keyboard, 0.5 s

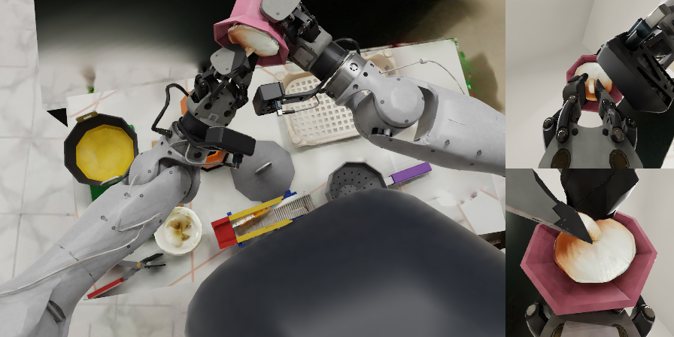R 14 630 381, -79 -13 60, 14 -99 -4, 95. L -10 633 307, 56 -52 64, 72 69 -6, 12. Camera 1011, 0 98 21, 100 0 0

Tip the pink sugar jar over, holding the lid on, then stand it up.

R> d22 f41 w3 k19 q1 j5 x41 L> d23 f16 w6 k19 j6 x12
